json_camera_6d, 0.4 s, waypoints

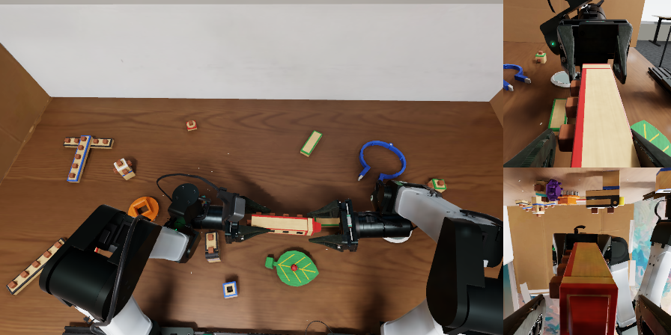R 142 136 627, -97 9 23, -5 85 -53, 55. L 32 125 636, 100 6 -1, -6 85 -53, 43. Camera 754, -2 -49 -87
{"right": {"position": [0.142, 0.136, 0.627], "rotation": [0.241, 0.520, 0.819, -0.048, 0.849, -0.526], "gripper": 0.055}, "left": {"position": [0.032, 0.125, 0.636], "rotation": [0.028, -0.527, -0.849, -0.058, 0.848, -0.528], "gripper": 0.043}}

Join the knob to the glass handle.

{"right": {"position": [0.186, 0.129, 0.617], "rotation": [0.383, 0.493, 0.781, -0.047, 0.855, -0.517], "gripper": 0.056}, "left": {"position": [0.033, 0.124, 0.636], "rotation": [0.028, -0.523, -0.852, -0.058, 0.850, -0.524], "gripper": 0.000}}
